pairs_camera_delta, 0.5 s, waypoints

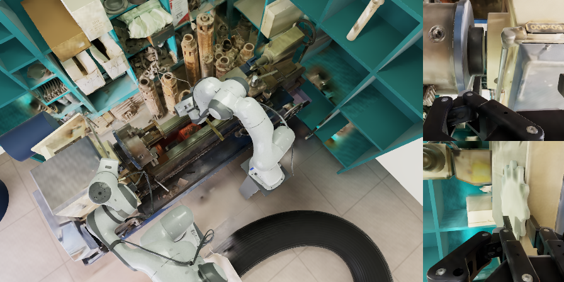R 58 -342 1667, 78 -49 39, -16 44 88, 23. L -445 137 1139, -28 -7 96, -79 59 -18, 88. Camera 1567, 0 -33 -94

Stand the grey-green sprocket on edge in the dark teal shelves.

R: position x=+0 y=-4 z=-12 rotation rx=+0.1 ry=-0.1 rz=+0.0 grip=-23
